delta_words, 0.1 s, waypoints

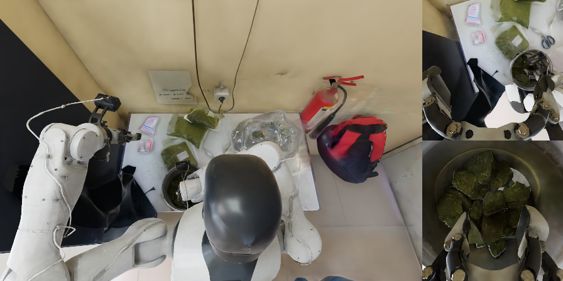R -97 1077 236, -17 94 29, 96 10 26, 70. L -301 675 333, 12 84 53, 97 0 -23, 120. Camera 1183, 1 91 41, 100 -2 0

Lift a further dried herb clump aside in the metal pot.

R left 1 down 2 away 1 tipaway 0 close 10
